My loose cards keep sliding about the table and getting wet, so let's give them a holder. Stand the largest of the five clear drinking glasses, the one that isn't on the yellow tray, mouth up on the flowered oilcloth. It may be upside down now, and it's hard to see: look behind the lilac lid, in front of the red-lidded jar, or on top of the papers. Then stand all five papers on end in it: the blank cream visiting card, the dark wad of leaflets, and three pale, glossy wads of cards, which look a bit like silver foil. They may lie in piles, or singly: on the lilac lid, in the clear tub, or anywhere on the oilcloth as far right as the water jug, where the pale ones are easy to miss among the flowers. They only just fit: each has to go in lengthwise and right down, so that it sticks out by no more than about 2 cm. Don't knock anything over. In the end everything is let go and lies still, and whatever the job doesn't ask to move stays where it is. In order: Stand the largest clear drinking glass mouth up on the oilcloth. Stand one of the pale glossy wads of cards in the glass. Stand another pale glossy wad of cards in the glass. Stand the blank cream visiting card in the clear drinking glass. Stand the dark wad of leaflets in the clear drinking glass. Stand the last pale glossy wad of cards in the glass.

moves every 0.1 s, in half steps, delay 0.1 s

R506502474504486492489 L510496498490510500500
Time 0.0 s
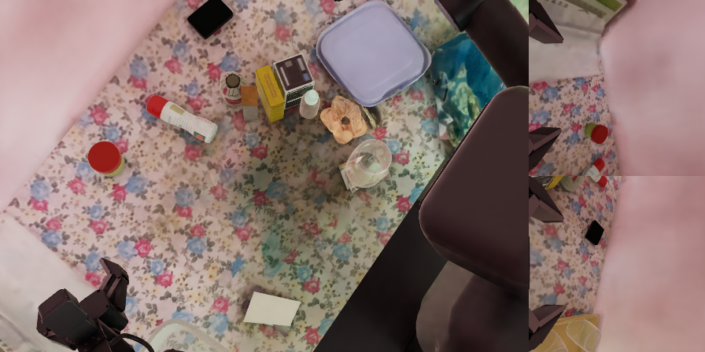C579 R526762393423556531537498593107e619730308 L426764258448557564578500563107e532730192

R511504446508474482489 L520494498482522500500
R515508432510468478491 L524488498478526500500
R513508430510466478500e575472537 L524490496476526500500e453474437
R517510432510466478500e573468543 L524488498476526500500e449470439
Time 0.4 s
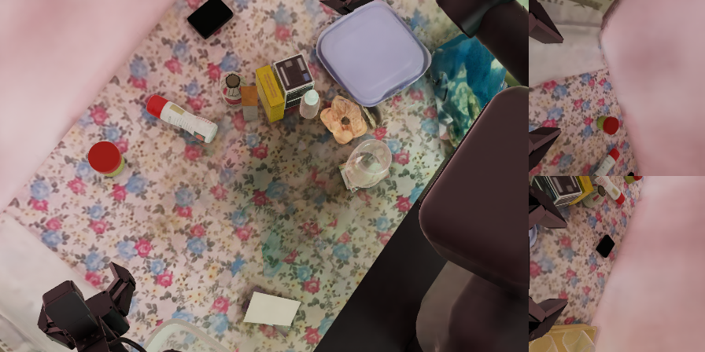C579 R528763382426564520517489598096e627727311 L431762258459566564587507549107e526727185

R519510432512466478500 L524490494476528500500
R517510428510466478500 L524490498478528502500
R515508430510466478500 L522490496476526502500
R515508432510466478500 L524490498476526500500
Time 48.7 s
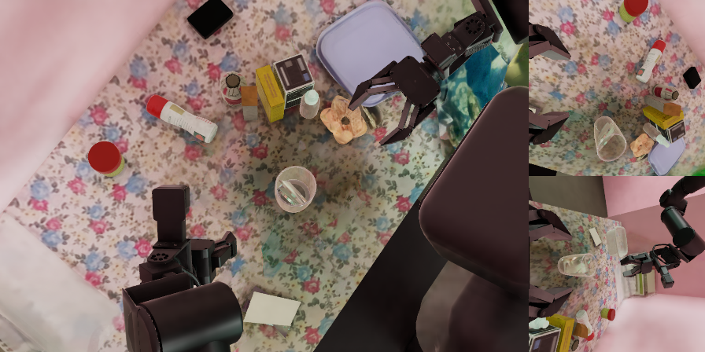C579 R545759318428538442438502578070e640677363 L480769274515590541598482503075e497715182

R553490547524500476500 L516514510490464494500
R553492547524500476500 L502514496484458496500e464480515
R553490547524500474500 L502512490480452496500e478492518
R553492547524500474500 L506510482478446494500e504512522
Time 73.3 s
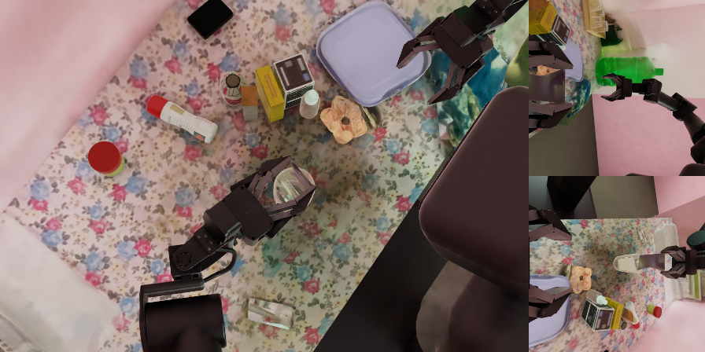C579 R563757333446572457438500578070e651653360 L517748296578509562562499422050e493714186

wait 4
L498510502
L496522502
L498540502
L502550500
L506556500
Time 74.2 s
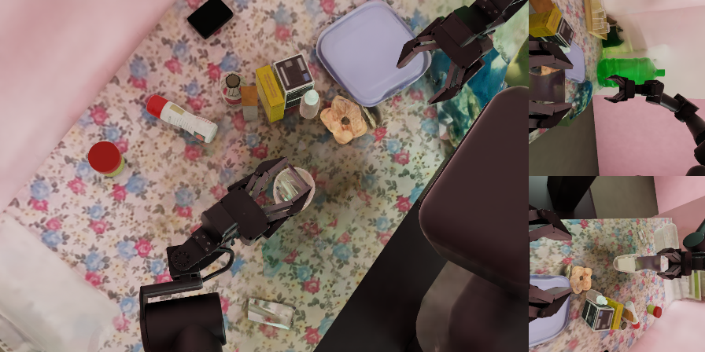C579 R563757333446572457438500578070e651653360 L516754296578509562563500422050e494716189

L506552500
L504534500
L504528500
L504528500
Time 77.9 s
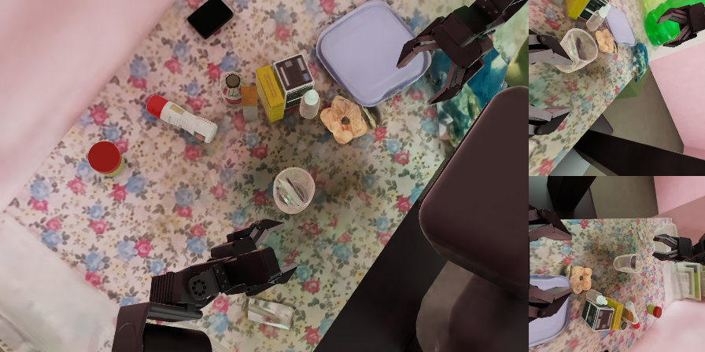C579 R563757333446572457438500578070e651653360 L512771268568567532527517405061e487702175

L507518460493516530500
L507518460493516532500
L507518460493518532500
L509518460493518530500
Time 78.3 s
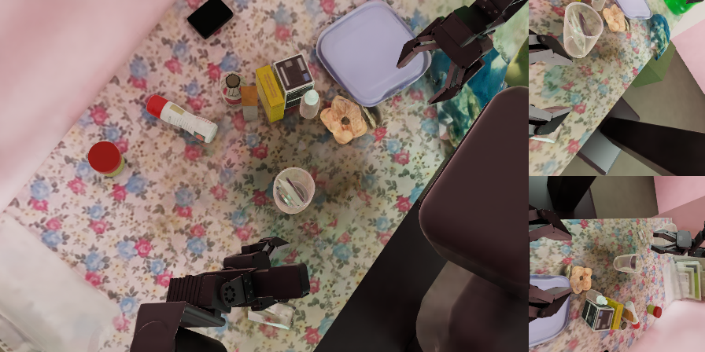C579 R563757333446572457438500578070e651653360 L513775261552583520512517402061e486698171

L509518458493516530500
L511518458493516530500
L511518458493518530500
L511518458493518530500
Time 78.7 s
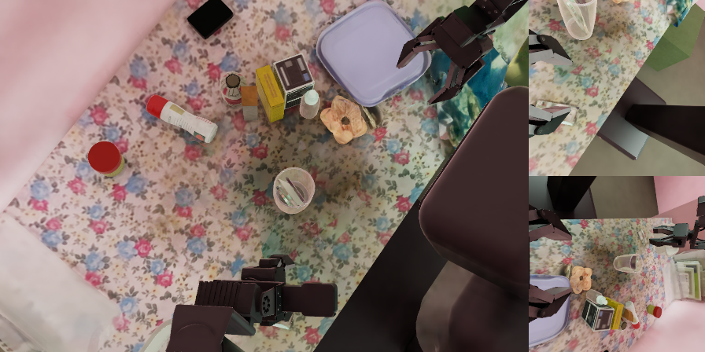C579 R563757333446572457438500578070e651653360 L513780253533594511496513401061e487696168

L511520458493516530500
L513520458493516530500
L515524456491516530500
L515528460492514526500
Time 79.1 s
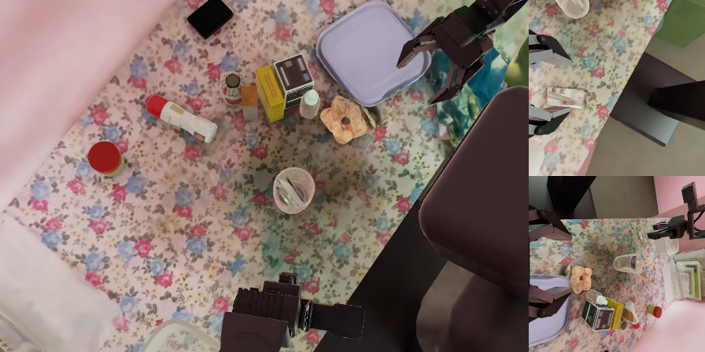C579 R563757333446572457438500578070e651653360 L513784244509600503482505402061e489696166

L518520474494510514500
L514520486496504504500
L506522496500502502500
L504526496
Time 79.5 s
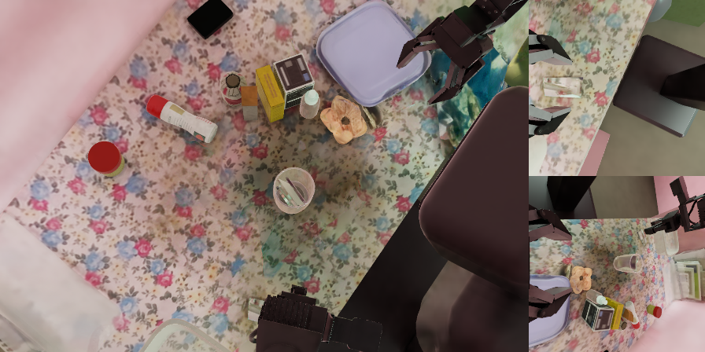C579 R563757333446572457438500578070e651653360 L514788241502600501477501403061e491698165

L504522496498502502500
L504518496
L504516496
L502516496500500502500
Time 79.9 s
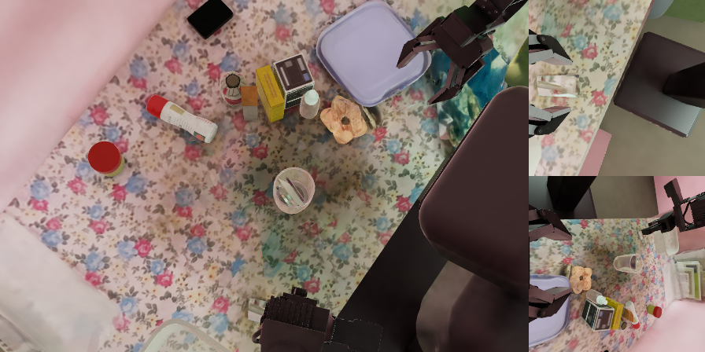C579 R563757333446572457438500578070e651653360 L515792240501600500477501403061e492700166

L502516498
L504512498
L502506498
hold
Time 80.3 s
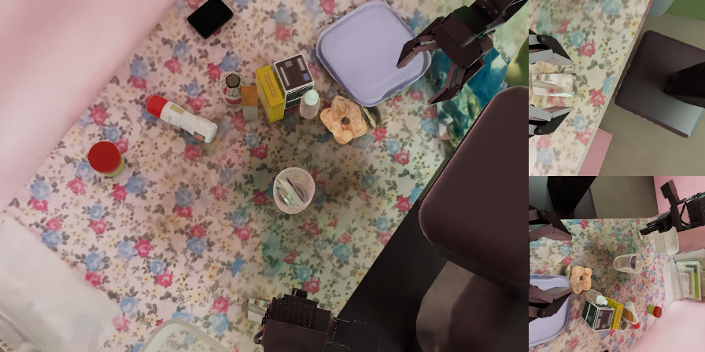C579 R563757333446572457438500578070e651653360 L515794240500600501476500403061e492701166

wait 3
L504512500500500500491
L504520502500500500491
L506522502498498500493
L504518502
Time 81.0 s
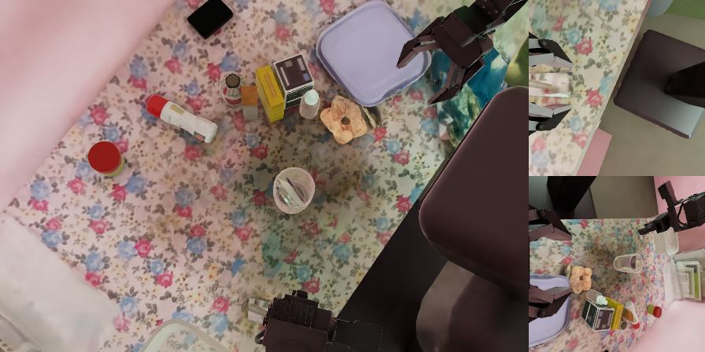C579 R563757333446572457438500578070e651653360 L515797240500600500477500403053e493702167

L506514502
L502512500
L502514500
L500516500
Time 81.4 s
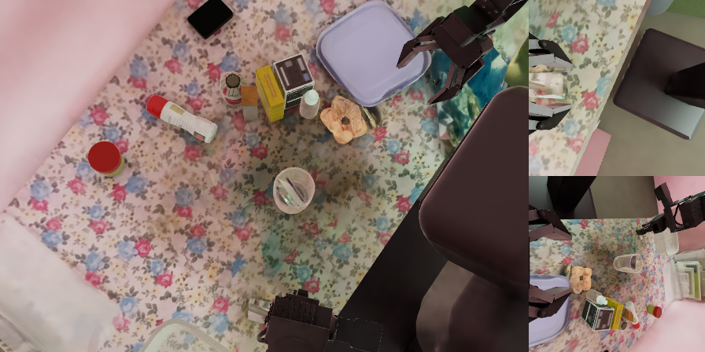C579 R563757333446572457438500578070e651653360 L515800240499600500477500403053e494704168

L502510500
L502502500500500500480
L502500500500500500480
L502500502500500500486
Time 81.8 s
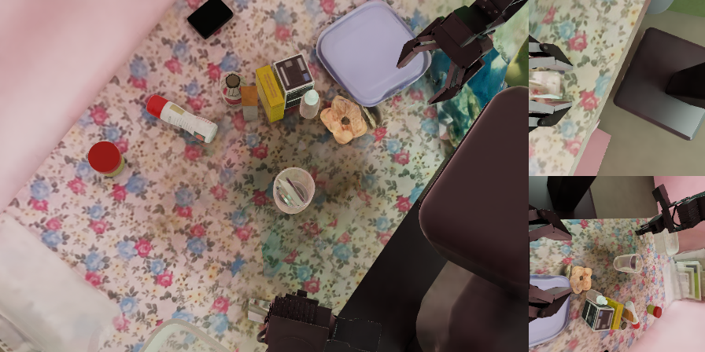C579 R563757333446572457438500578070e651653360 L516801241499600500477500403041e494704168

L502502500500500500492
L502502500500500500492
L502502498500500498492
hold
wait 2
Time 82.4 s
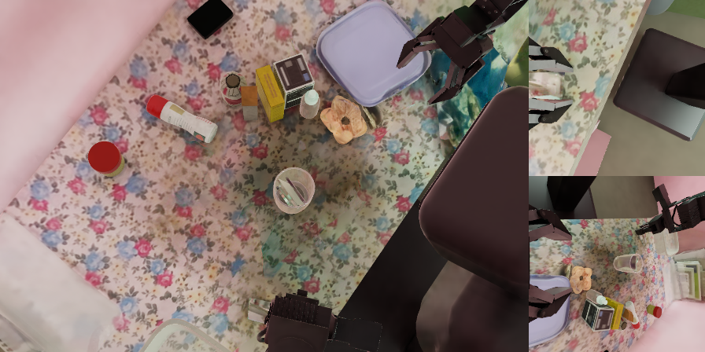C579 R563757333446572457438500578070e651653360 L516801241500600500477500403041e493703168

hold
L502456506500498492490
L502410512500496486490
L495400528502492478490
L495418534501488470490
L491426538503486468490
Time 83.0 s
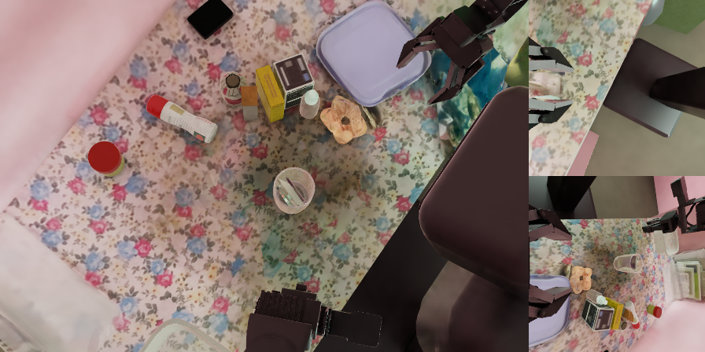C579 R563757333446572457438500578070e651653360 L518784244518598499484502401041e490698167

L491428540503486468490
L491428540501488468490
L491430538501488468490
L491430538501486468490
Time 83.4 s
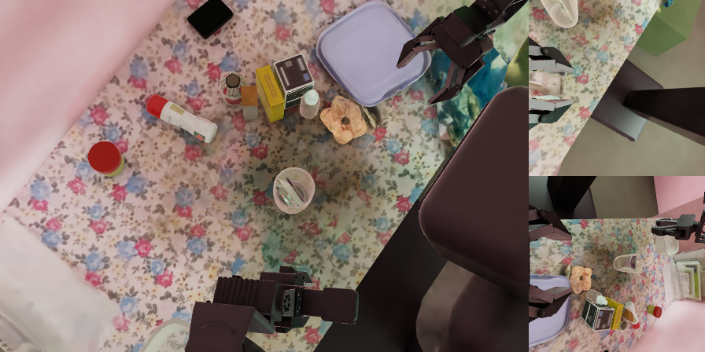C579 R563757333446572457438500578070e651653360 L519770251543590503495506400041e486695168

L493430536501486468490
L493432538501486468490
L495434540501488468490e498510514
L497438542503486466490e502516514
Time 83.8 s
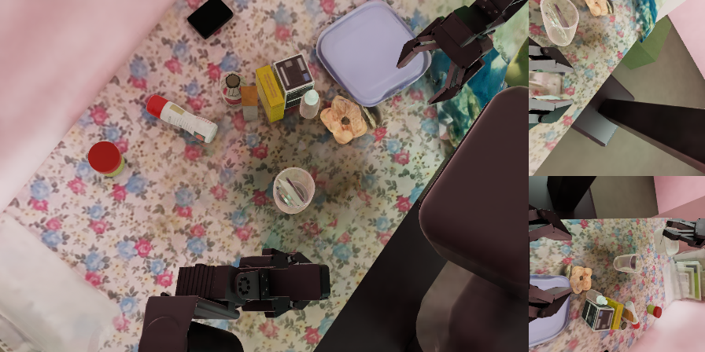C579 R563757333446572457438500578070e651653360 L518756258563577508506505400041e484695170

L501440542503484466490
L501448542503484466490
L501452544503484466490
L499460546505482468490
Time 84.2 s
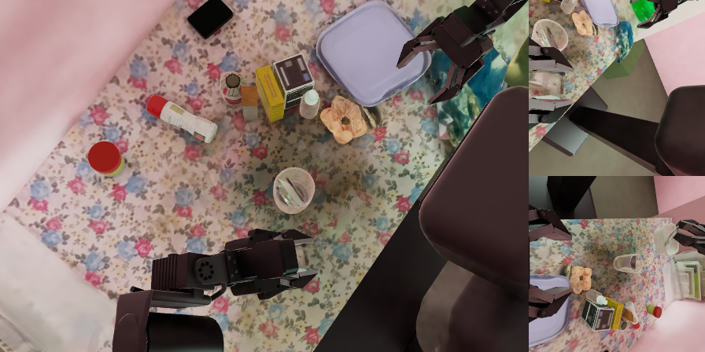C579 R563757333446572457438500578070e651653360 L519745266579559518519504402041e485698173

L501466548505482468490
L501478552505480468490
L503488556507478470490
L503504560509476472490
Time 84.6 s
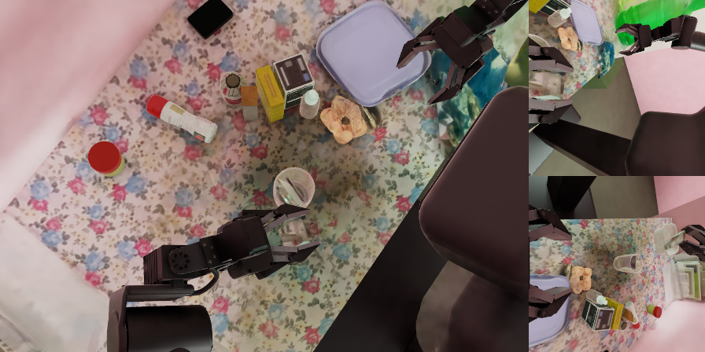C579 R563757333446572457438500578070e651653360 L519740277586539532534502406041e487703177

L503516562511474472490
L505524558510474476490
L505526550508478480490
L505522542508482484490
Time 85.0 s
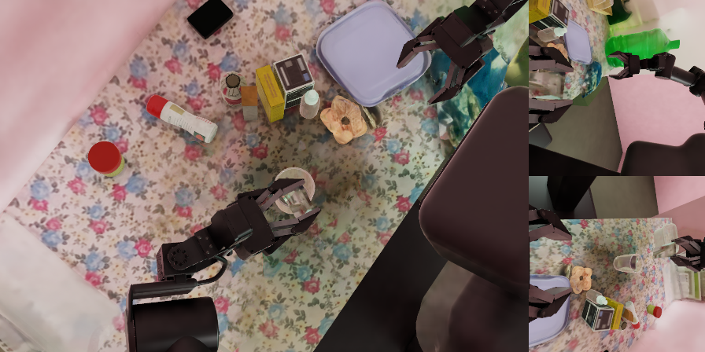C579 R563757333446572457438500578070e651653360 L520745288584523549550502413041e492711181

L502512524504490490490
L500508520504492492490
L498508522506490492490
L500510522504490492490
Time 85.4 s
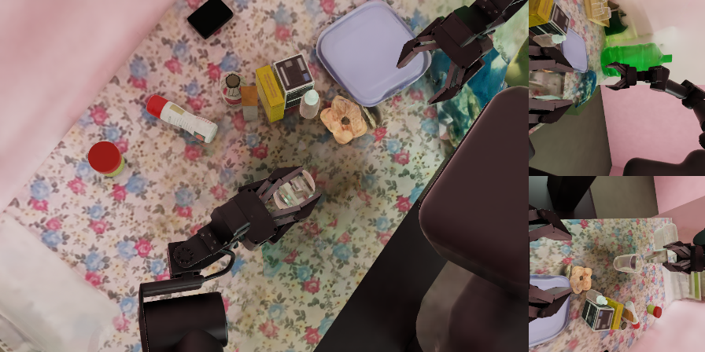C579 R563757333446572457438500578070e651653360 L520748293581516556556501417041e496715184

L500506518504494494490
L500504516504494494490
L500504514504494494490
L500504514502494494490
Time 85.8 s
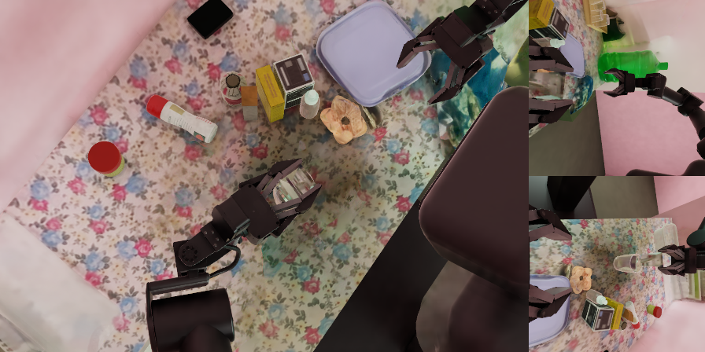C579 R563757333446572457438500578070e651653360 L520749296580512559560500420041e498717186

L498504514502494494490
L498502510502496496490e516512506
L500500506e512508504
hold
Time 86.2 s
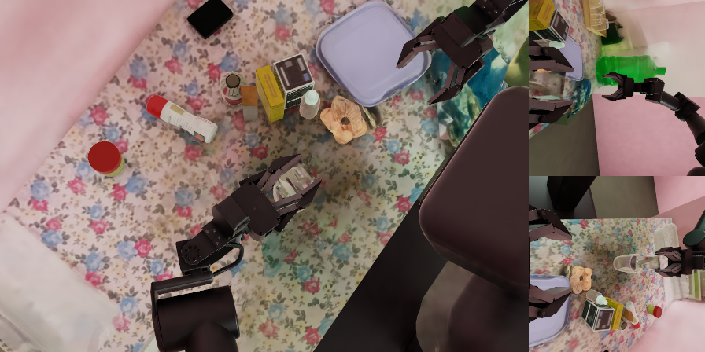C579 R563757333446572457438500578070e651653360 L520750298578509562562499422041e500719187

hold
hold
L496514502502498502490
L494528504
L498544502
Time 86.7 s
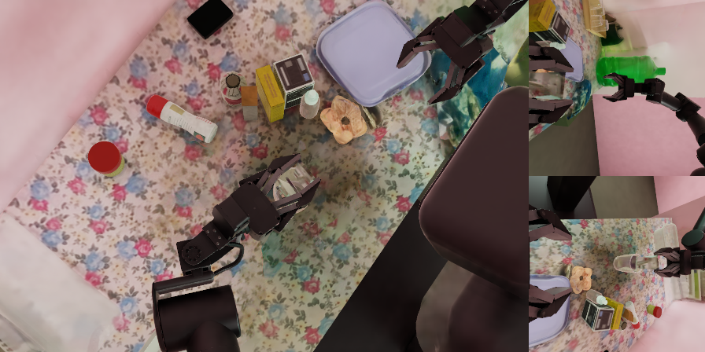C579 R563757333446572457438500578070e651653360 L520753298577509563563500422041e501720189

L500552502
L502534502
L502528502
L500528502
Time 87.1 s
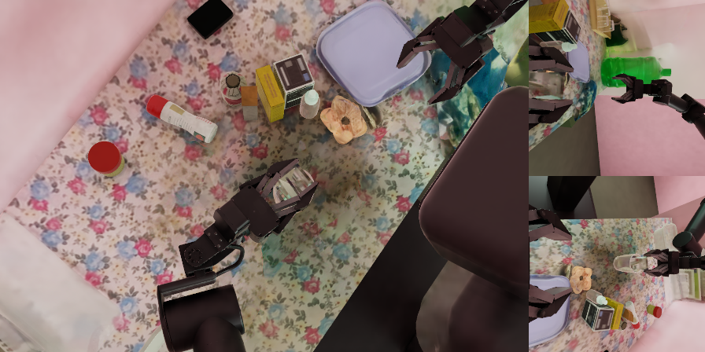C579 R563757333446572457438500578070e651653360 L520761299577509563563501422041e504723193

L502532502
L500522502
L500518500
L500514500
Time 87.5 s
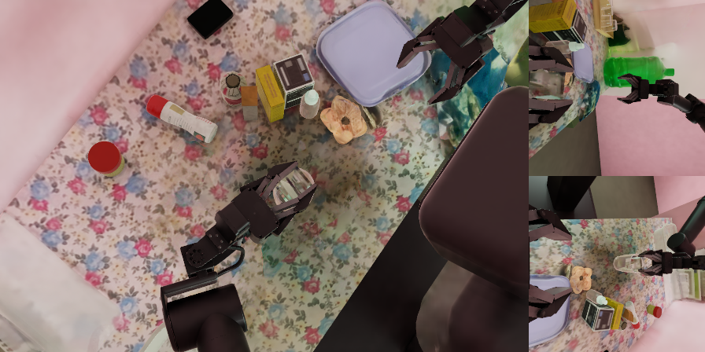C579 R563757333446572457438500578070e651653360 L520766299577509563563500422041e505724196

L502514502
L502514502
L500514502
L500512500
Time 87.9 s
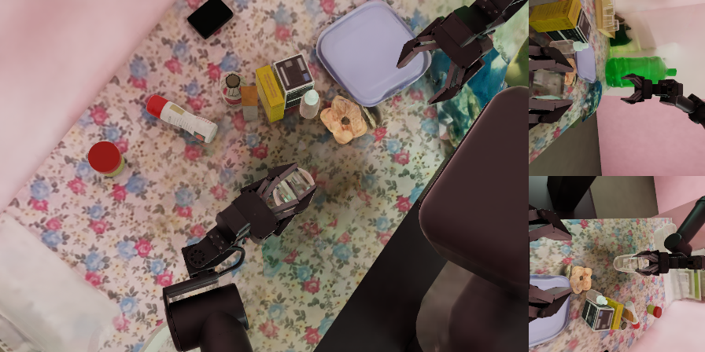C579 R563757333446572457438500578070e651653360 L520769299577509563563500422041e506725198

L500508500
hold
hold
hold
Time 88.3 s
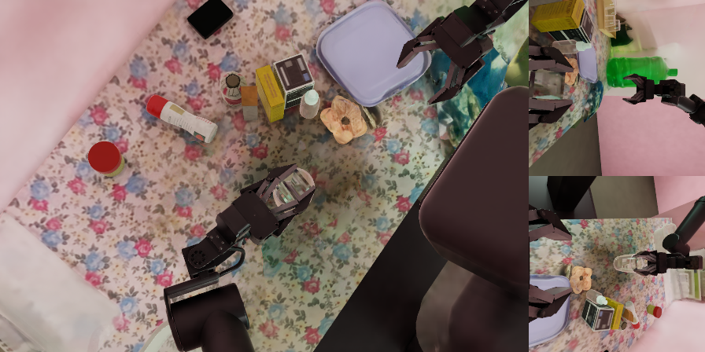C579 R563757333446572457438500578070e651653360 L520771299577509563563500422041e506725200

hold
L500498500502502500514
L500498500502500500513
L500500502502500500510
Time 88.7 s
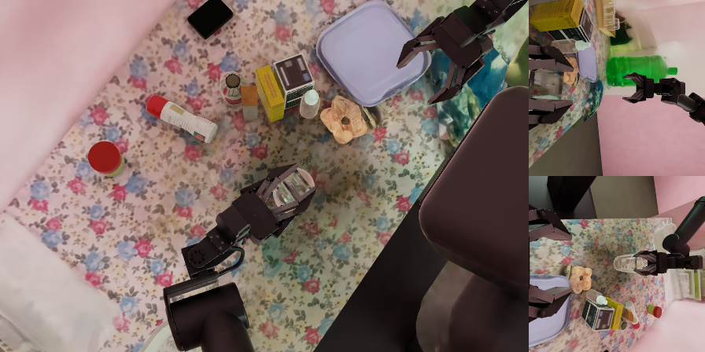C579 R563757333446572457438500578070e651653360 L520771299578509562562501422050e506725200

hold
hold
hold
hold
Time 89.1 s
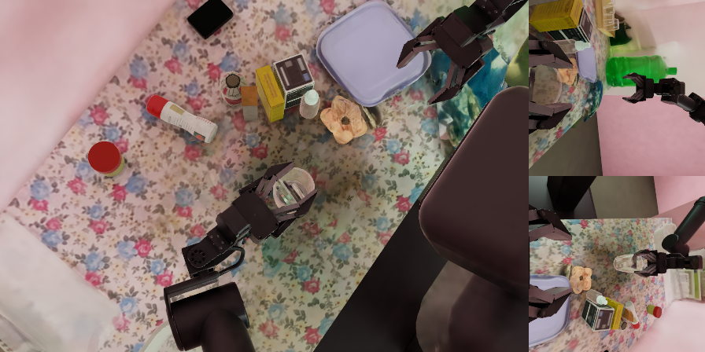C579 R563757333446572457438500578070e651653360 L520771299578509562562501422052e506725199

L478466482
L457434467498500502500
L445438455490498510500
L447458455484496518500
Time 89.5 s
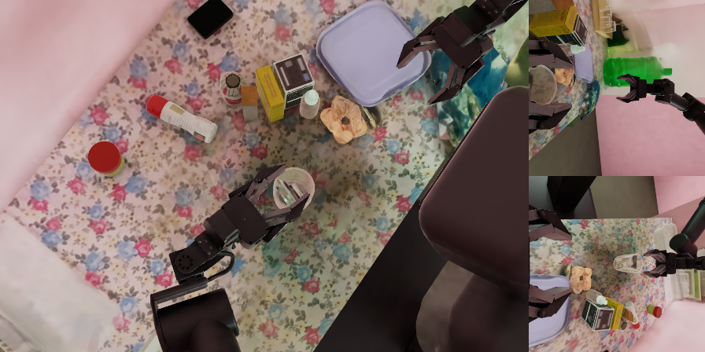C579 R563757333446572457438500578070e651653360 L513761294577512562563500422052e502721192

L461474465488498516500
L463486467484498518500
L461492467478496522500
L470492477486496516500
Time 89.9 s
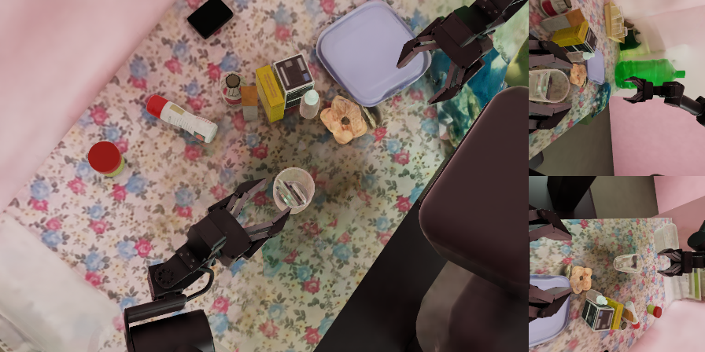C579 R563757333446572457438500578070e651653360 L506758287573530562565499424052e495713181

L476494480488498514500
L476498478486498516500
L472494479486498518500
L482496486492498510500
